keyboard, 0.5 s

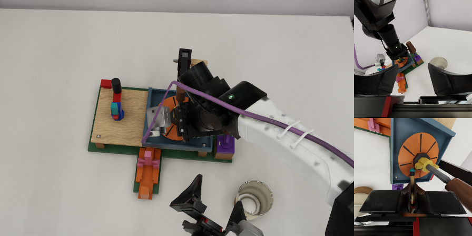R 94 752 364, -24 92 31, -14 -34 93, 9. L 107 661 173, 45 -1 89, 82 40 -41, 91. Camera 863, 4 90 44, 100 -4 0

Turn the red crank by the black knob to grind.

R> d1 x9
